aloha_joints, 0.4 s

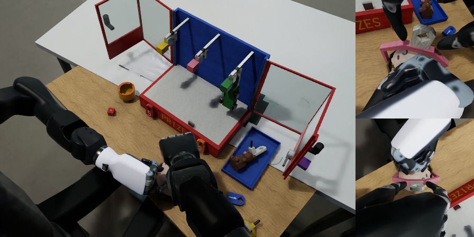R joints -71 -58 75 -32 -10 18 27, 366 -119 139, -15 10 -98, 51 86 1, 38, tips -22 103 165, -24 160 181, -27 98 112, -47 103 114, -63 103 107. L joints -48 25 -77 -17 109 -1 -7, 352 -111 75, 59 -32 -74, -32 -94 15, 32, tips 48 107 158, 49 163 163, 42 111 102, 62 113 95, 78 117 89. Camera 156 -340 821, 40 37 -84, 68 -74 0
[-0.833, 0.431, -1.347, -0.290, 1.897, -0.018, -0.114, 0.44, 0.048, 0.107, 0.158, 0.049, 0.163, 0.163, 0.042, 0.111, 0.102, 0.062, 0.113, 0.095, 0.078, 0.117, 0.089, -1.231, -1.010, 1.313, -0.556, -0.178, 0.317, 0.465, 0.54, -0.022, 0.103, 0.165, -0.024, 0.160, 0.181, -0.027, 0.098, 0.112, -0.047, 0.103, 0.114, -0.063, 0.103, 0.107]

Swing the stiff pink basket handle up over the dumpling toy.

[-0.842, 0.432, -1.344, -0.292, 1.875, -0.035, -0.135, 0.41, 0.048, 0.106, 0.158, 0.049, 0.163, 0.163, 0.042, 0.111, 0.102, 0.062, 0.113, 0.095, 0.078, 0.117, 0.089, -1.230, -1.013, 1.312, -0.556, -0.187, 0.328, 0.461, 0.62, -0.022, 0.103, 0.165, -0.024, 0.160, 0.181, -0.027, 0.098, 0.112, -0.047, 0.103, 0.114, -0.063, 0.103, 0.107]
